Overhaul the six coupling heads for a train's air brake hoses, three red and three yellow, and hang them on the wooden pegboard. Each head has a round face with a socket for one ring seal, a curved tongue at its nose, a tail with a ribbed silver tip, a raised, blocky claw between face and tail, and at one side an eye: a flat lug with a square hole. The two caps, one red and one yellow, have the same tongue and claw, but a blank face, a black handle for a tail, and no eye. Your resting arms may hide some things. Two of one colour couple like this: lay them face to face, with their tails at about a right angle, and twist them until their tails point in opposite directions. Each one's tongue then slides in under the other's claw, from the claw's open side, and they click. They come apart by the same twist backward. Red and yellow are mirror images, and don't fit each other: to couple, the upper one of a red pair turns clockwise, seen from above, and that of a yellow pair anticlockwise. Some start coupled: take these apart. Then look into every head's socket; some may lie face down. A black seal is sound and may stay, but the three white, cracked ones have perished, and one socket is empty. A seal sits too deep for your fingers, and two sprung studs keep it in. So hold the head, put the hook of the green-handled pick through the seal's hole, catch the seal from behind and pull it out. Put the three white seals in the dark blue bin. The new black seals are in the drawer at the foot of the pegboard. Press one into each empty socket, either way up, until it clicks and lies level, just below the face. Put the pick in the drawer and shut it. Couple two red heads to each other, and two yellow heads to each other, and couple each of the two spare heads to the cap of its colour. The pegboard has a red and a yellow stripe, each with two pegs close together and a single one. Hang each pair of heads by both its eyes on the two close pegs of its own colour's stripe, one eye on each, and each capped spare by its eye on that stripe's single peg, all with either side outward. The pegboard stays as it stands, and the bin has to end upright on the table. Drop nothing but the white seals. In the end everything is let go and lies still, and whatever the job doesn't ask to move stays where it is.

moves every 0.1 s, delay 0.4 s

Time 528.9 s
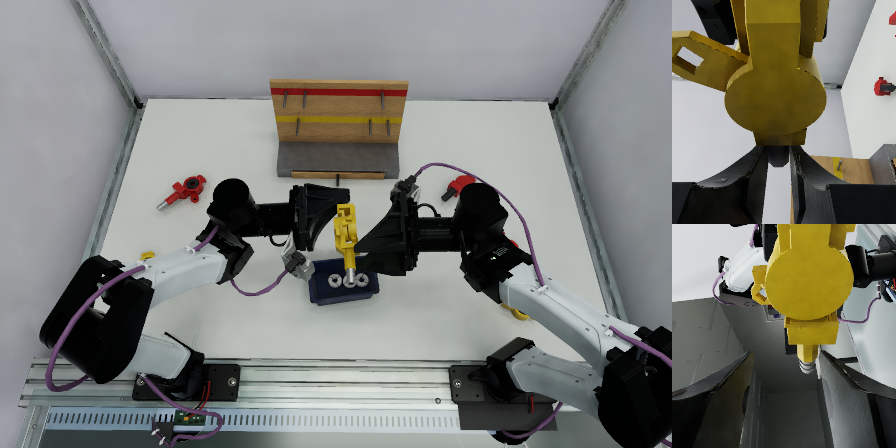C560 R509664333400504503504600491054 L505670362600494503506600496017

R501517493493497497500 L459524522495483507490
R501517495493498497500 L460525521495483507490
R501513496494498497500 L459526522495482508490
R500508497497499498500 L459526522495482508490
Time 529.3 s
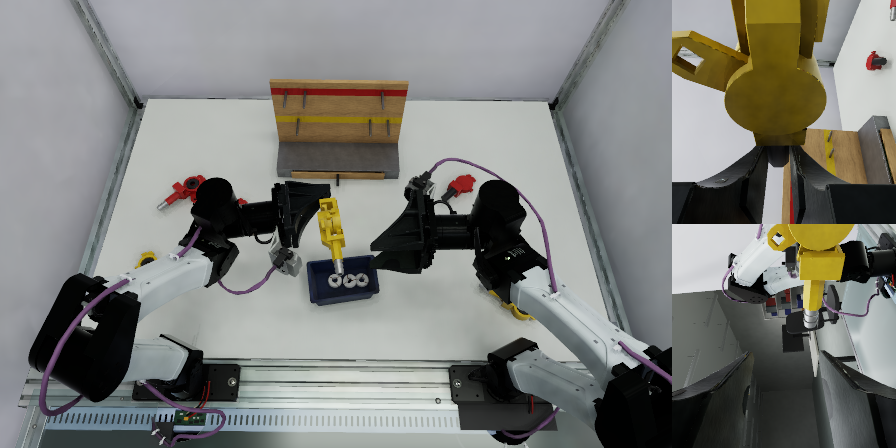C560 R513662332400504501504600493054 L494672367599499516503600491017

R500504498 L463524520496483508490
R500502500 L462526522495482508490
L462527522494481509490
L467523519495483508490
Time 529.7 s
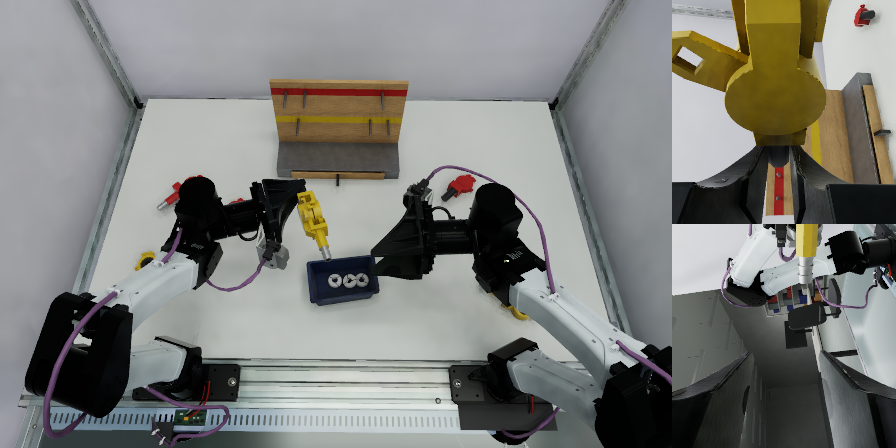C560 R514666331400506500506599488054 L483677374594505532499599485017

L467524521495482509490
L466523524496480509490
L472517520498484508490
L472519524497482509490
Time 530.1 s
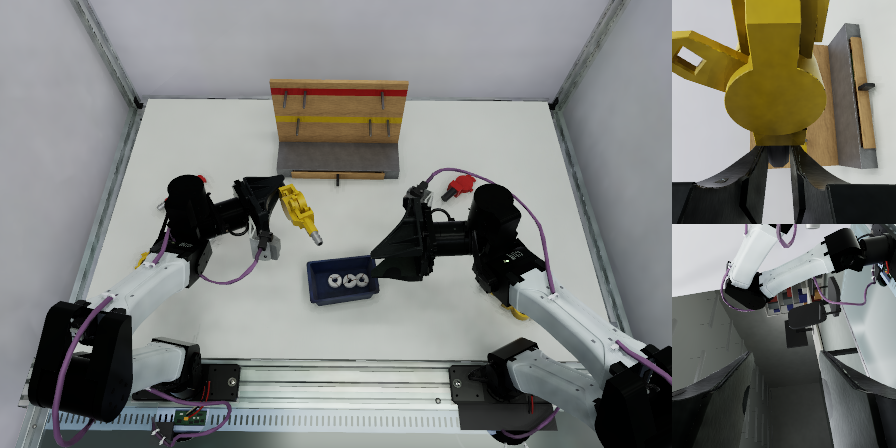C560 R514667330400507499507599487054 L474682380588513546497598479017

L472521527496480510490
L472522532495476511490
L474520536496475511490
L478517537496474511490
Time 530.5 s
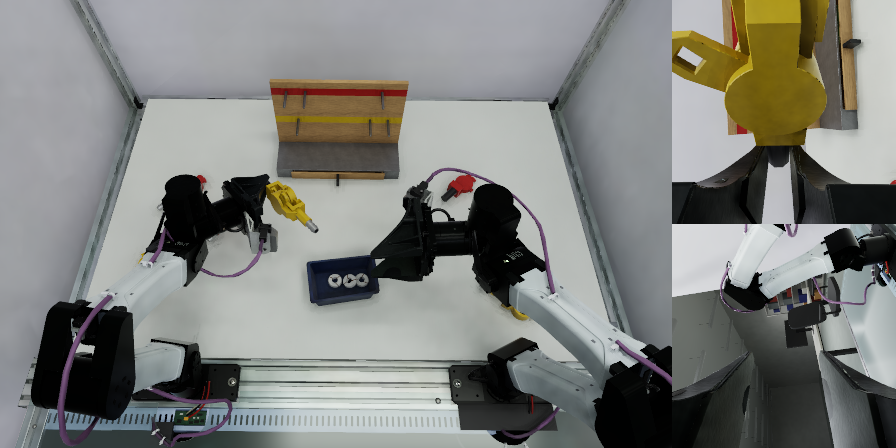C560 R514667330400507499507599488054 L465689385577523560494596471017

L483516536496474511490
L487515535496473511490
L488514535497472510490
L490513535497472510490
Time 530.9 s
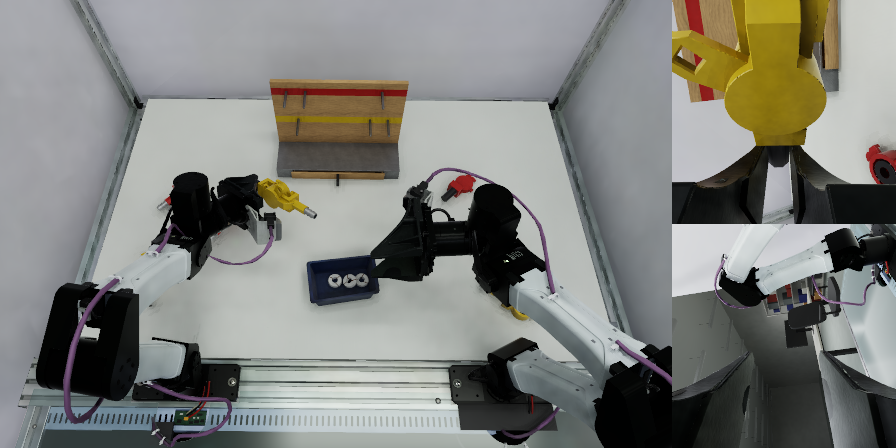C560 R514667330400507499507599488054 L458699393559536572492592461017

L491513535497471510490
L493511534498473509490
L494508530499475508490
L493505524499480506490
